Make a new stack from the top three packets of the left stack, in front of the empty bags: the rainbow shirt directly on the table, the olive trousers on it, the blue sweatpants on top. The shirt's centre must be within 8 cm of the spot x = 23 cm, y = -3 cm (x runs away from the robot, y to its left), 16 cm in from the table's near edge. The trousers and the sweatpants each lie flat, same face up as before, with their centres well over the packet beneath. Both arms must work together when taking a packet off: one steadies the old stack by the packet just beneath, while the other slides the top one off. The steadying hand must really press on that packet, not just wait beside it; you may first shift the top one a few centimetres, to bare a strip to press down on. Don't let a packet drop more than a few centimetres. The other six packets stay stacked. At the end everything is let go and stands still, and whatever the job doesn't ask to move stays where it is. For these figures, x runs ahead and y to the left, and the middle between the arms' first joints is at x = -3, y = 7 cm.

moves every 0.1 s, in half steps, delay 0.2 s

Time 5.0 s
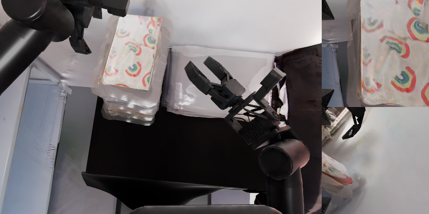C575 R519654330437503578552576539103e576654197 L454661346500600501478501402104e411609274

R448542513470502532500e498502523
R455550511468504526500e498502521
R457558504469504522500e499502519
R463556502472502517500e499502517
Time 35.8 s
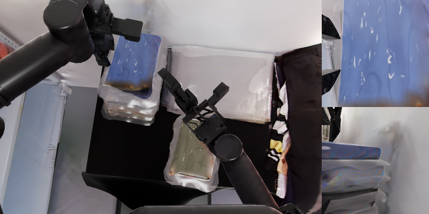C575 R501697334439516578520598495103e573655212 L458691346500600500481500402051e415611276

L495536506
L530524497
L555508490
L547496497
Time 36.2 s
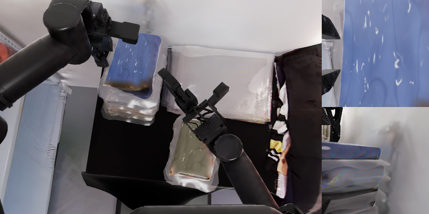C575 R501697334439516578520598495103e573655212 L458698346500600500482500402051e417612276

L539496499
L537496498
L543496496
L535496498
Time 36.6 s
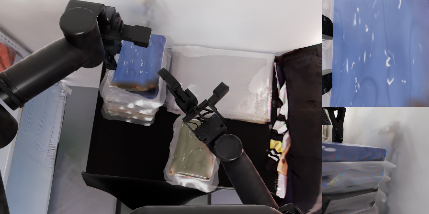C575 R501697334439516578520598495103e573655212 L466698345500600501482501402051e420614277

L519504501
L507510502
L501512504
L501508504
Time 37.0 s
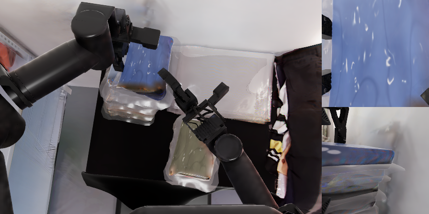C575 R501697334439516578520598495103e573655212 L470700344500600501482501402051e423615278

L502504506
L502504506
L501508504
L501510504
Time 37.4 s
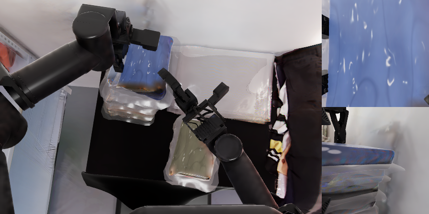C575 R501697334439516578520598495103e573655212 L470701344500600501481500402051e424616278

L501510502
L501506502
L501504502
L501504502
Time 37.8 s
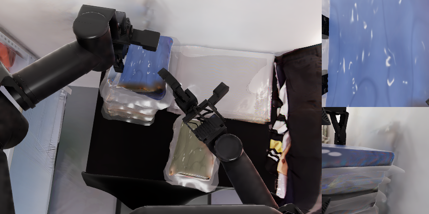C575 R501697334439516578520598495103e573655212 L470702345500600501481501402050e424616278

L501504502
L501504502
L501504502
L501504502
L501504502
L501504502
L501504502
L501502502
L501502502
L501504502
R494490502500500500460 L501504502
R488480501500500500460 L501502502
R488470501502500499460 L501502502
R491468498500500500460e528496504 L501504502
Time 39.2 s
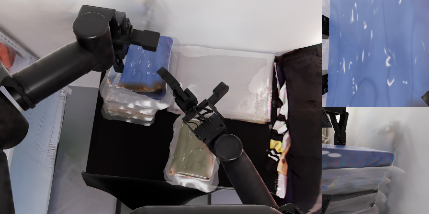C575 R500696335440517578520598495080e573655212 L470702345500600501481501402050e424616278

R495480497501498502460e529496508 L501504502
R495490497502496499460 L501502502
R513496482500500500460
R531496464500500500463 L501504502
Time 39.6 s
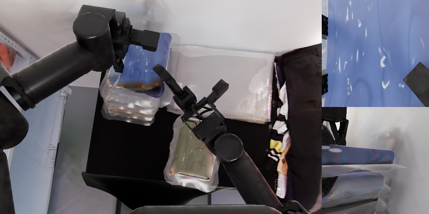C575 R499692335440517578520598495038e577654211 L470702345500600501482501402050e424616278

R543502456501500502463 L501504502
R546500457501500502463e552488464 L501502502
R543498456e553486466 L501502502
R541498455 L501504502
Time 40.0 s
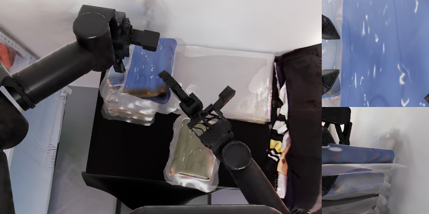C575 R507692327440517578520598494038e583653205 L470702345500600501482501402050e424616278

R538498453 L501504502
R543498456 L501502502
R544498458
R544498458 L501504502
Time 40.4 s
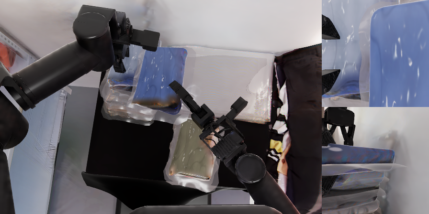C575 R514692318439517577520598495038e591650198 L470702345500600501481501402050e424616278

R543498456 L501504502
R543500456
R541504455
R538508453
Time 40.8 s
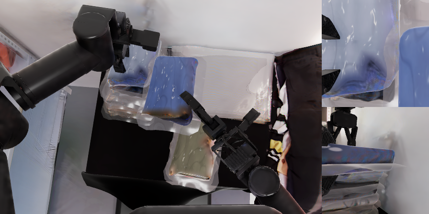C575 R523692310439517577520598495038e598646190 L470702345500600501481501402050e424616278

R533514451499500496490
R530520452500500492490
R523524452500500492490
R519526453498502492490
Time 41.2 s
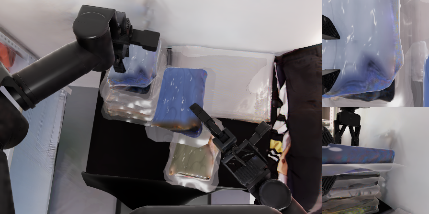C575 R530695300440519578523597495038e603641184 L470702345500600501481501402050e424616278

R517528451498502492490
R517528451498500494490
R517530451498500492490
R519532451499500490490
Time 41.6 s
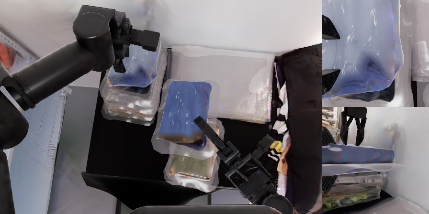C575 R533701290441523578528596493038e604637178 L470702345500600501481501402050e424616278

R517530451498500492490
R517532451498500492490
R516532449498500492490
R516534447498500492490
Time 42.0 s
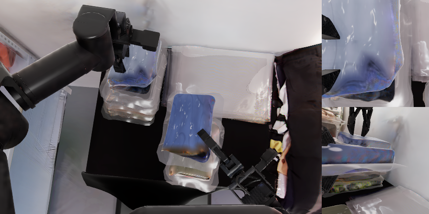C575 R537708281443528578535593492038e605634174 L470702345500600501481501402050e424616278

R515534450498500492490
R514532454498500494490
R508520471
R503520480
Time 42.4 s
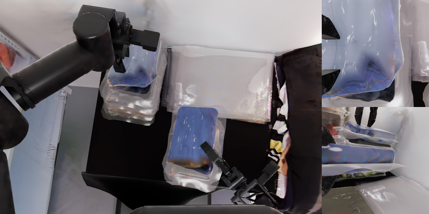C575 R541715272445532577540591491038e604633171 L470702345500600501481501402050e424616278

R502522487499500498490
R503524489
R503512495
R501508498
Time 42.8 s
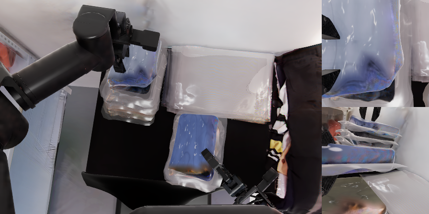C575 R541720268446534577541590490038e603633170 L470702345500600501481501402050e424616278

R500510500
R500510500
R500508500
R500508500
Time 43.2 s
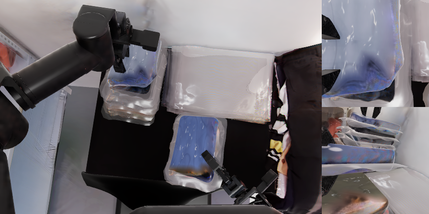C575 R542723267446534577542590490038e602634170 L470702345500600501481501402050e424616278

R500508500
R500508500
hold
hold
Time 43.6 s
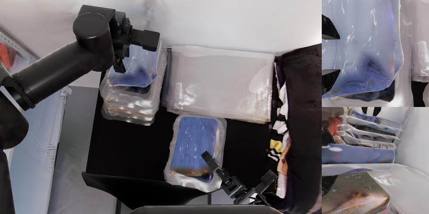C575 R542725266446534577542590490038e601635171 L470702345500600501481501402050e424616278

R499496502
R499496502
hold
hold
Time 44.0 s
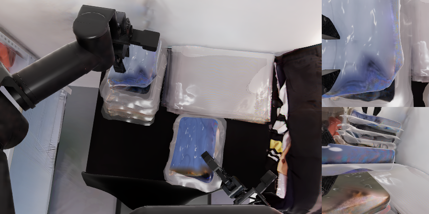C575 R542725266446533577541591490038e601636171 L470702345500600501481501402050e424616278

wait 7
R502500499500500500540
R502500499500500500540
R505502496500500500540
R507504496500500500540
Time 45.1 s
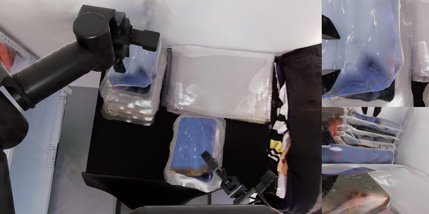C575 R542725267445533577541591491060e601636171 L470702345500600501481501402050e424616278

R510508493498500499529
R514508492498500499518
R523506487500500500507
R528506481
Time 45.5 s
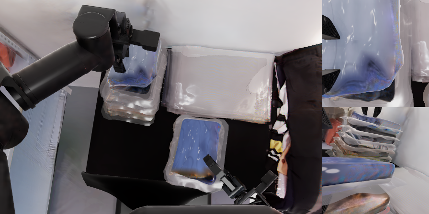C575 R543725266445532577541591491102e601635171 L470702345500600501481501402050e424616278

R537506477
R543500475
R536464479
R527428484
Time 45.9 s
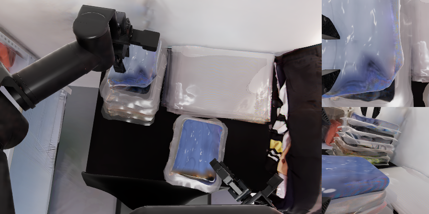C575 R549724263445531577540591492103e605631170 L470702345500600501481501402050e424616278

R525412480
R530416475
R533420472
R537422468
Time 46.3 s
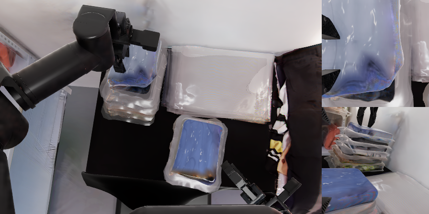C575 R555707261445531578540591492103e614619167 L470702345500600501481501402050e424616278

R522458477
R506492486
R502504493
R501504498
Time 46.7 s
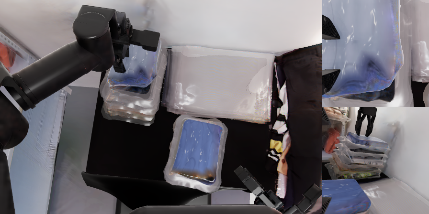C575 R559697257445532577541591492103e622608166 L470702345500600501481501402050e424616278

R501504498
R503504497
R501504498
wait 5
L489456505502500499540
L477410507502500499540
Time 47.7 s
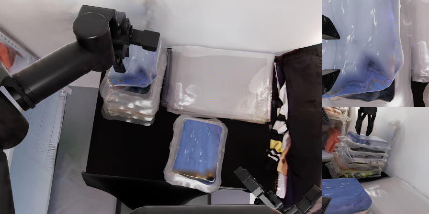C575 R559697257445532577541591491103e622607166 L470702345500600501481501402050e423615277

L482424516504500499540
L494462521506498498525
L500490508502500499513
L500492506502500499505
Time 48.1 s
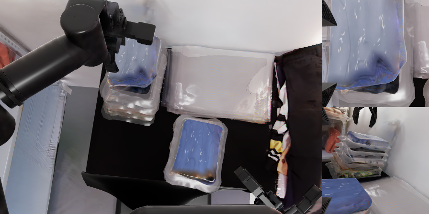C575 R559697257445532577541591491103e622607166 L467692345500600501481501402098e419612277

L500490506
L500490506
L500492506
L499494504
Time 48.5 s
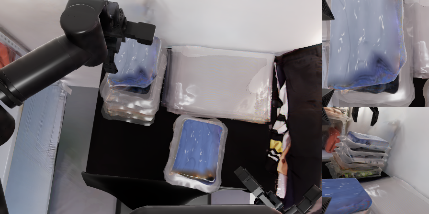C575 R559697257445532577541591491103e622607166 L467692345500600501481501402103e419612277

L501496504
hold
hold
hold
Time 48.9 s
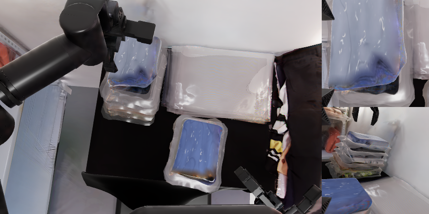C575 R559697257445532577541591491103e622607166 L467691345500600501481501402103e419612277

hold
hold
hold
hold
